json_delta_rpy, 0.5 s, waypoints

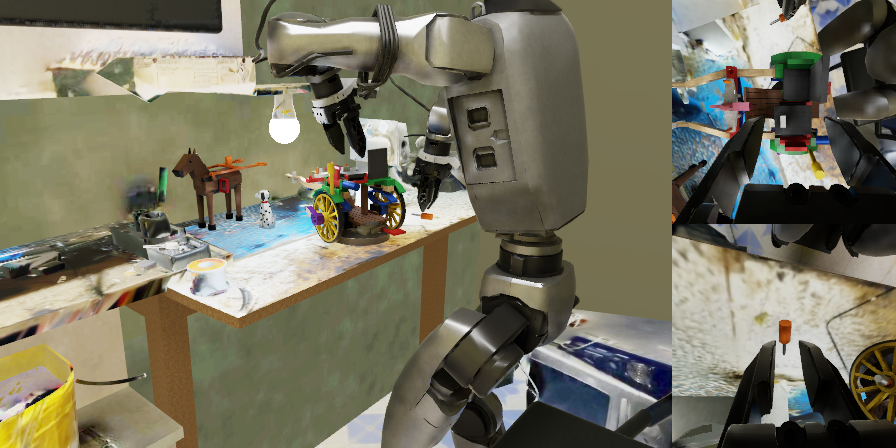R 196 -134 30, 14 3 -99, -18 98 0, 21. L 239 43 154, -14 -36 -92, -96 28 4, 56. Camera -363 749 302, 64 -71 -29, -74 -67 0

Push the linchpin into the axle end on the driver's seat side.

{"right": {"position": {"x": -0.2, "y": -1.4, "z": -13.6}, "rotation": {"roll": -0.2, "pitch": 0.3, "yaw": 0.0}}, "left": {"position": {"x": -0.2, "y": 0.1, "z": 0.0}, "rotation": {"roll": 0.0, "pitch": 0.1, "yaw": 0.0}, "grip": 0.70}}
